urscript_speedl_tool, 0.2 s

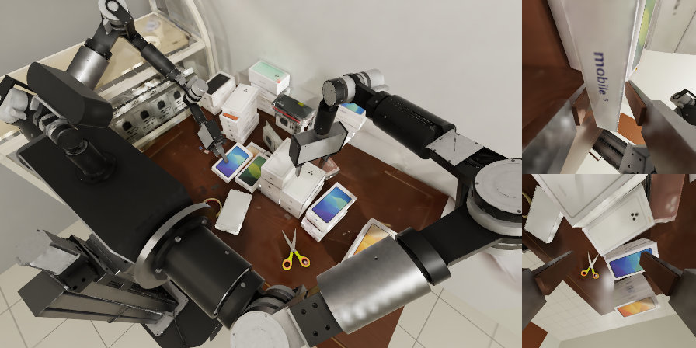R 152 646 427, 0 100 0, 93 1 36, 74. L -152 854 603, 48 51 -71, 42 -85 -33, 37. Camera 918, 0 85 53, 100 0 0

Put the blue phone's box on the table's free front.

speedl(in_tool([0.000, 0.000, 0.000, 0.00, 0.00, 0.00]), a=5) # right
rq_move(0) # right
speedl(in_tool([-0.009, 0.068, -0.037, 0.02, 0.02, 0.01]), a=5) # left
rq_move(255) # left
